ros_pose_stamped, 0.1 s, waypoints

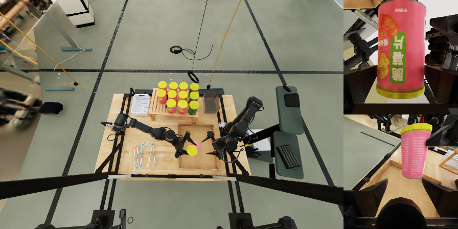R -168 -228 189, -21 79 -57, 91 38 18, 79. L -185 -134 228, -40 -91 -14, 75 -41 51, 69. Camera -287 -8 1014, 40 2 -91, 1 -100 -1
right_pose: {position: {x: -0.1676, y: -0.2280, z: 0.1892}, orientation: {x: -0.458, y: -0.760, z: -0.319, w: 0.334}}
right_gripper: {position: 0.0788}
left_pose: {position: {x: -0.1849, y: -0.1336, z: 0.2281}, orientation: {x: 0.720, y: 0.228, z: -0.434, w: 0.492}}
left_gripper: {position: 0.0691}

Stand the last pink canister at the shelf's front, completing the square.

right_pose: {position: {x: -0.1675, y: -0.2340, z: 0.1932}, orientation: {x: -0.460, y: -0.758, z: -0.318, w: 0.335}}
right_gripper: {position: 0.0798}
left_pose: {position: {x: -0.1829, y: -0.1276, z: 0.2361}, orientation: {x: 0.699, y: 0.277, z: -0.429, w: 0.502}}
left_gripper: {position: 0.0586}
